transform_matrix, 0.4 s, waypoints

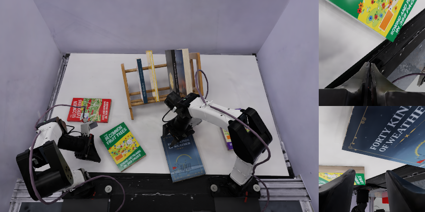R 196 -37 63, -13 18 -98, -80 -59 0, 48. L 117 264 61, 4 -68 -73, -22 -72 66, 3. Camera -157 14 953, 51 -1 -86, -1 -100 0
right matrix: 0.581 -0.804 -0.130 0.196 -0.784 -0.595 0.178 -0.037 -0.220 -0.001 -0.975 0.063; gripper: 0.048
left matrix: 0.974 -0.223 0.038 0.117 -0.137 -0.716 -0.684 0.264 0.180 0.661 -0.728 0.061; gripper: 0.003

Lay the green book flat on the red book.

right matrix: 0.570 -0.810 -0.138 0.207 -0.787 -0.586 0.190 0.028 -0.235 0.001 -0.972 0.046; gripper: 0.050
left matrix: 0.961 0.072 0.268 0.129 0.256 -0.606 -0.753 0.255 0.108 0.792 -0.600 0.044; gripper: 0.000
